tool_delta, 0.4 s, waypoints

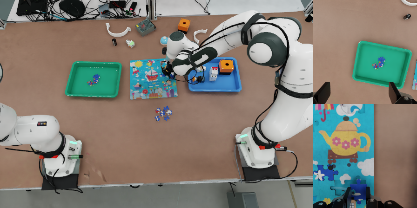R 86 1046 667, 0 100 0, 100 0 6, 26. L -513 570 743, -4 100 0, 99 4 14, 90. Camera 1076, -1 91 41, 100 1 0

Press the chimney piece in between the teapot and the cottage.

R499498502500500501490 L500500500
